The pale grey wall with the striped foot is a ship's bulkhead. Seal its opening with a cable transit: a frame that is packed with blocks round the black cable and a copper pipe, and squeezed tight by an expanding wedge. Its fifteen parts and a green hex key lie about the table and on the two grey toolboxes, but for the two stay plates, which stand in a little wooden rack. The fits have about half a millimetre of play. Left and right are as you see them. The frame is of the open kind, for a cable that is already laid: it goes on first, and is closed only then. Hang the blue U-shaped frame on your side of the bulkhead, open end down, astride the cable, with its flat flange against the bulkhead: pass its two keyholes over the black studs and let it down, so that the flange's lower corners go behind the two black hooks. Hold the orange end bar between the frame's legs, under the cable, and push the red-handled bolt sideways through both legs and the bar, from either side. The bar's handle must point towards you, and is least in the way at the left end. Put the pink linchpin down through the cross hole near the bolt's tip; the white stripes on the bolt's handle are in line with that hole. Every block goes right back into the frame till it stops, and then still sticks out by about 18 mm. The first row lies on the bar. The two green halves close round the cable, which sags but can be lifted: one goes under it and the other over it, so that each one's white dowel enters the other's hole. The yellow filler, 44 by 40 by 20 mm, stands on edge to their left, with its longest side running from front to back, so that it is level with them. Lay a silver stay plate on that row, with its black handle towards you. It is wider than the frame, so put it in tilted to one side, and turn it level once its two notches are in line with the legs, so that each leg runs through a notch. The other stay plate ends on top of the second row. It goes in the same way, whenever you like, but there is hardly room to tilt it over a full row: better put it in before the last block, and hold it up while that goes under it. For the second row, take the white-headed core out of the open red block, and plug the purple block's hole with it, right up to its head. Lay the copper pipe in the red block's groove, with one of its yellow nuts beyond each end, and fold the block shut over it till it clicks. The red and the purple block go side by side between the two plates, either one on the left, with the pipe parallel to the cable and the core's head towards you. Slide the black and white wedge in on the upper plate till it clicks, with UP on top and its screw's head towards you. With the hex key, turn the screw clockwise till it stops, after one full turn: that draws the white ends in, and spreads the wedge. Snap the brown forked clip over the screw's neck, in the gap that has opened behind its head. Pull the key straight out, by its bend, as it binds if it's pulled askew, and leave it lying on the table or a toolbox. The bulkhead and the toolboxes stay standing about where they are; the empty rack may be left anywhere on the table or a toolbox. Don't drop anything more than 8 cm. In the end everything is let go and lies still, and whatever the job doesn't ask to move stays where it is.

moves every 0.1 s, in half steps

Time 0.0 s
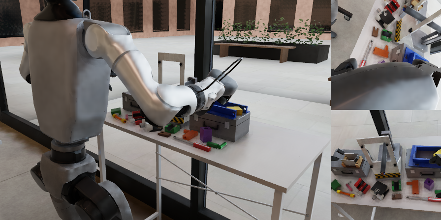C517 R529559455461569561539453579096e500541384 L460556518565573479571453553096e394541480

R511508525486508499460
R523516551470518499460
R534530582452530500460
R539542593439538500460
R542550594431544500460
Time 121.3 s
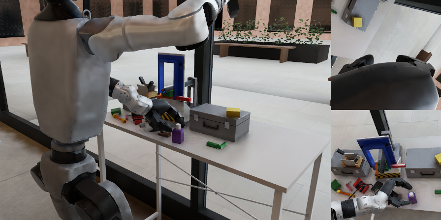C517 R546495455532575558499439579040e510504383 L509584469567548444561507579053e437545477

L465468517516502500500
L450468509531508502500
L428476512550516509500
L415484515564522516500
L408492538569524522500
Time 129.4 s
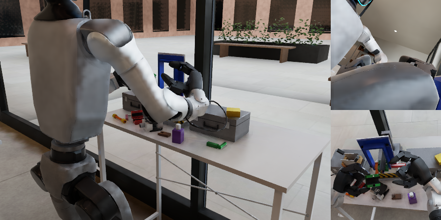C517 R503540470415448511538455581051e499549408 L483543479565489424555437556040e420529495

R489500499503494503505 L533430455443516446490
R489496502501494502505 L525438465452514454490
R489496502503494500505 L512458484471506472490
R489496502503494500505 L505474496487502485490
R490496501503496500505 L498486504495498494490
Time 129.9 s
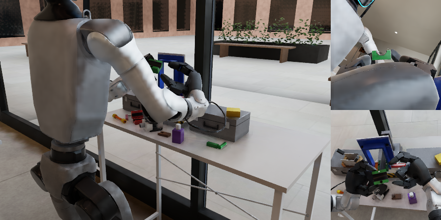C517 R502540470416447509537456582051e499550408 L487535472553458427546441567040e428537490

R494498500501498502505 L500488503496500495490
R496496501501498502505 L498490501496500495490
R500500500500500500505 L500490500496500495490
R500500500500500500505 L500490500
R500500500500500500505 L499494498
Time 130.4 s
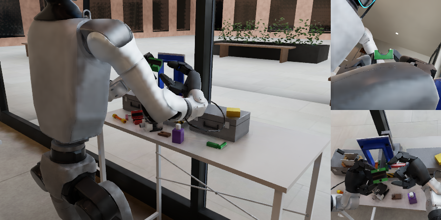C517 R502540470416447508536455582051e499550408 L487534473553456428544442568040e428537490

R500500500500500500505
R500500500500500500505
R500500500500500500505
R500500500500500500505
R494498500501500502505
R489496499503498503505
R483494499504498502505
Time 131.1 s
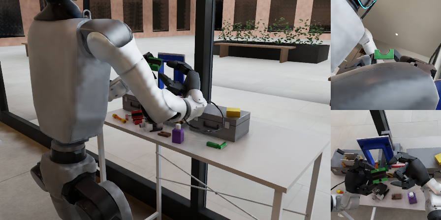C517 R501540470416446507537455581051e498550408 L487534473553455428544442568040e427537489

R483494499504498502505
R483494499504498502505
R484492500501498502505
R484492500500498500505
R482492500499498498505
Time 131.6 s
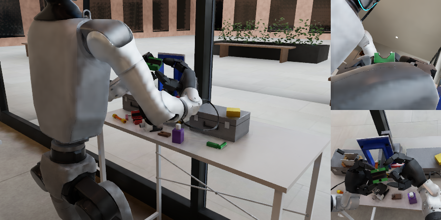C517 R498538470418444505537453580051e497551407 L487534473553455428544442568040e427537489

R482494500
R484494500
R490498501
R494500500
R497502500
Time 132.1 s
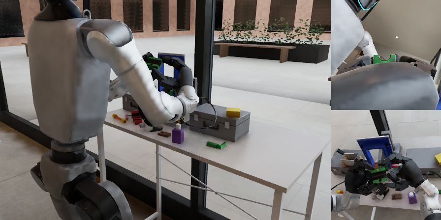C517 R496536470417444505537453580051e497551406 L487534473553455428544442568040e427537490

R497504500
R497504500
R497504500
hold
hold
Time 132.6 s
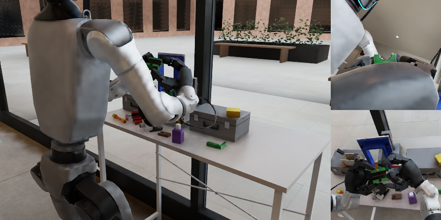C517 R495536470417444505536454581051e497551406 L487534473553455428544442568040e427537490

hold
R500500500500500500460
R500500500500500500460
R500500500500500500460
R500500500500500500464
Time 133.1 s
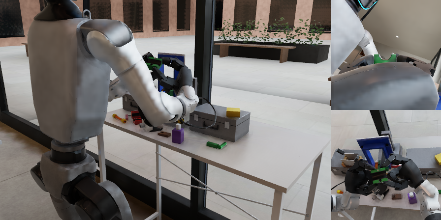C517 R495537470417444505536454581039e497551406 L487534473553456428544442568040e427537490

R500500500500500500464
R500500500500500500464
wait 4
L500500500500500500519
L502500499500500500519
L500500500500500500516
L500500500500500500511
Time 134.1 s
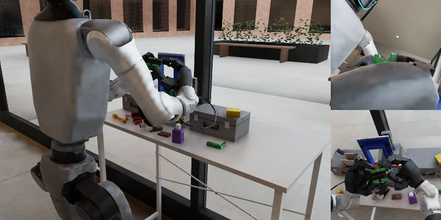C517 R495537470417444505536454581039e497551406 L487534473553455428544442568046e427537489

L500500500500500500508
L501500502500500500506
L500500500500500500505
L500500500500500500505
L501500502500500500505
R498502501502506485490 L492506509500500500505
R495504504505510466490 L483510520
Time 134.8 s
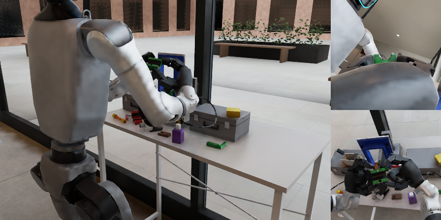C517 R495537470415448506535452580039e497551406 L486534474553455428544442569049e427537490

R492508507507516444490 L469522535505498506500
R491510511509520431490 L463530546509496513500
R491514511511522424490 L456548559522492531500
R489512512512520423490 L453564565532486549500
R491512511514518422490 L451576572540484561500e433460521
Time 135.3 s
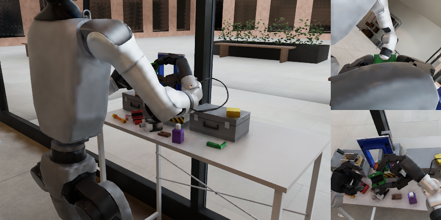C517 R493540472402491516518436575039e501548405 L478541485563472427549441564049e419534493

R491510511515518420490 L454580569540484564500e442462516
R492510512517516422490 L457582569538484565500
R492510512518516423490 L455584571538484568500
R495510512520516422490 L454586575539484569500
R496510511520516422490 L451588577539484569500
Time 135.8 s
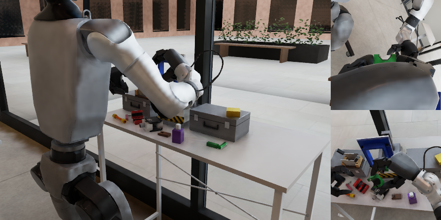C517 R490543474415544528485427567039e504545404 L468558499570526433569453554049e410525496

R499514514520516422490 L449588579539482569500
R502514514521516423490 L445586580541482571500
R502514514522516422490 L445584580539482572500
R503514513522516422490 L443584581539482572500
R505514514522514422490 L442582582539480572500
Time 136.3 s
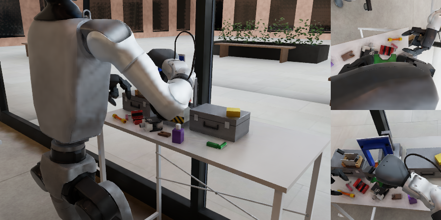C517 R489548476460580545447440560039e503545401 L458577515548576457582479553049e410521497

R505512514524514424490 L441580581540480574500
R503514516524514424490 L446566571535480565500
R502516514524512424490 L450554565532482555500
R503514516525512422490 L464530544522488534500
R505516514525512422490e473522497 L478510530513494518500
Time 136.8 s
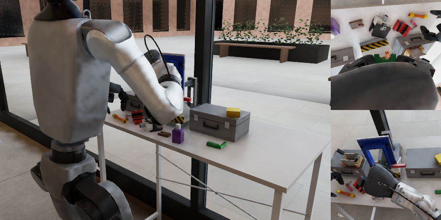C517 R489552479512579560424468557039e501547400 L451589525519595477581498559049e416522497

R504514517526512424490e476520497 L485500519507498508500
R507514518526510424490 L491496514505500503500
R509512516523508432490 L492496512505500503500
R506512516519506443490 L491498511
R505514509511506470490 L492498509
